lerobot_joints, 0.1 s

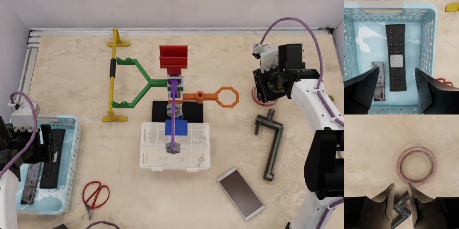R joints 2 114 87 -34 -11 -20, 461 -275 72, 46 20 -87, 40 -91 0, 25. L joints 25 67 47 -34 16 21, 270 388 122, 61 -3 -79, -3 -100 1, 64. Camera -7 1 983, 40 2 -92, 0 -100 -2
{"right_j1.pos": 1.7, "right_j2.pos": 114.4, "right_j3.pos": 86.9, "right_j4.pos": -33.7, "right_j5.pos": -11.0, "right_j6.pos": -20.0, "right_grip.pos": 29, "left_j1.pos": 24.5, "left_j2.pos": 67.2, "left_j3.pos": 46.6, "left_j4.pos": -34.2, "left_j5.pos": 16.5, "left_j6.pos": 21.0, "left_grip.pos": 72}

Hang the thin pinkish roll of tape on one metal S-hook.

{"right_j1.pos": 1.8, "right_j2.pos": 114.9, "right_j3.pos": 87.3, "right_j4.pos": -34.0, "right_j5.pos": -11.5, "right_j6.pos": -20.4, "right_grip.pos": 29, "left_j1.pos": 24.5, "left_j2.pos": 67.2, "left_j3.pos": 46.6, "left_j4.pos": -34.2, "left_j5.pos": 16.5, "left_j6.pos": 21.0, "left_grip.pos": 72}
